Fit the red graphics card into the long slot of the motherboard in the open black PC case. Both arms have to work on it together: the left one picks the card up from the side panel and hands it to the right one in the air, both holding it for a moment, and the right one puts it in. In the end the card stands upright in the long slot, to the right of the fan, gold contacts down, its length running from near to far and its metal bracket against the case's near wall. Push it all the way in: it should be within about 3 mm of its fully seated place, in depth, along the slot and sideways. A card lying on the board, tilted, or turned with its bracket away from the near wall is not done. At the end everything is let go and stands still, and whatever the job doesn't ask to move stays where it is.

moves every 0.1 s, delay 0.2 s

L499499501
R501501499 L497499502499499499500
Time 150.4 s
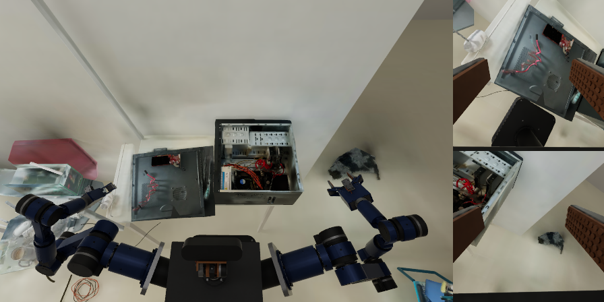C560 R615738358499562579587462530076 L367755348500584554581468550075

R501501499 L494496504498498499500
L491493507497498499500
L489490510496497498500
L487489514495495497500
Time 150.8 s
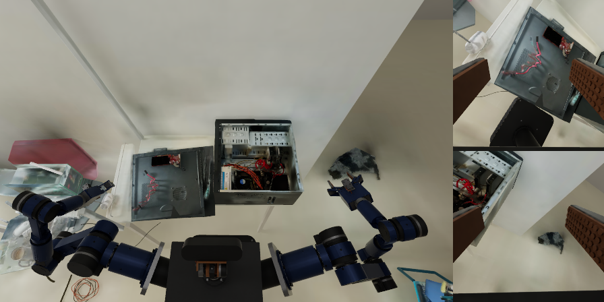C560 R615738358499562579587462530076 L364753350500585553579468552075

L487487518495494497500
L488486522494494497500
L489486528493493497500
L491488533493492496500
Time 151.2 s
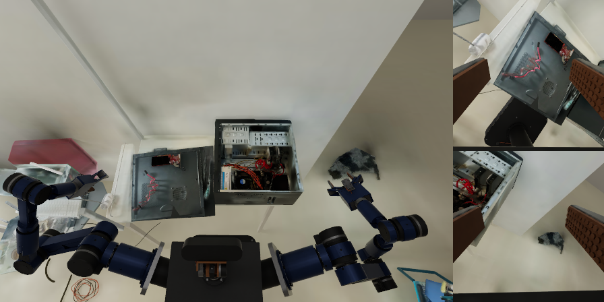C560 R615738358499562579587462530076 L359747357500588548573468560075

L494491538493492496500
L498496543492491496500
L503501549491490496500
L506508553491489497500
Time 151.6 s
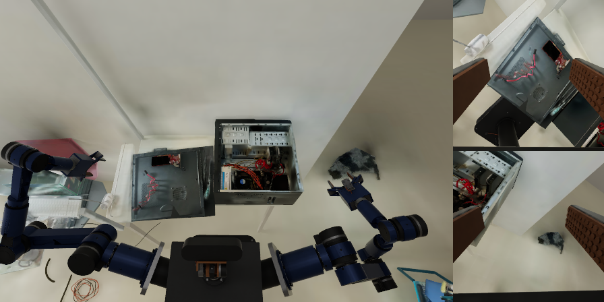C560 R615738358499562579587462530076 L356741374500592539562469572075

L510517555492489497500
L513527556492489497500
L516537555491488497500
L519547552492488497500
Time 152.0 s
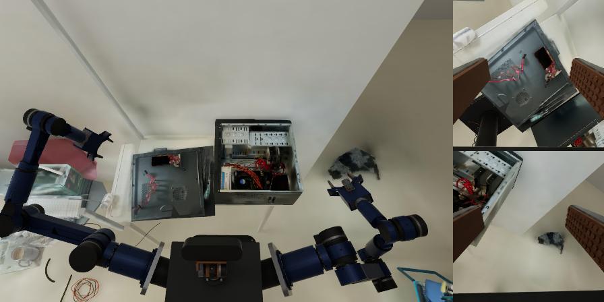C560 R615738358499562579587462530076 L361746401500596527544476586075

L521555549492488497500
L520563542492488498500
L521570537493488499500
L520573528493488498500
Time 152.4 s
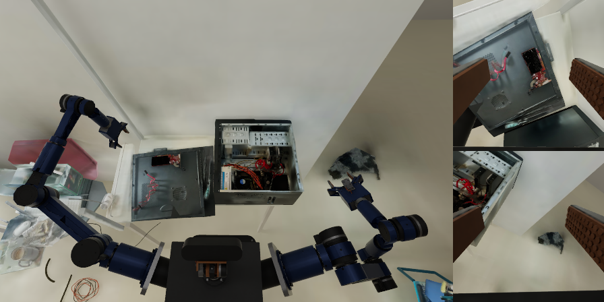C560 R615738358499562579587462530076 L370768424500599516525484596075

L519574520493488499500
L518576514493489500500
L517572508494491499500
L514568502495491499500
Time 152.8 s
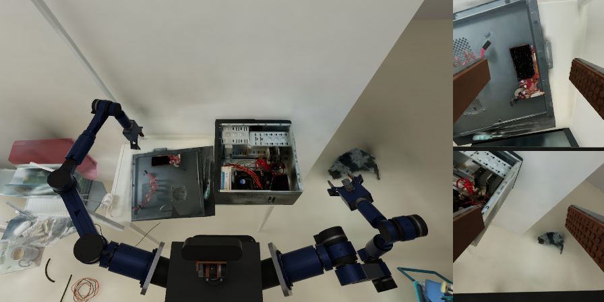C560 R615738358499562579587462530076 L379799435500600507506493600075

L511560497496492500500
L509550495496493500500
L507541494497495500500
L504530495498497500500
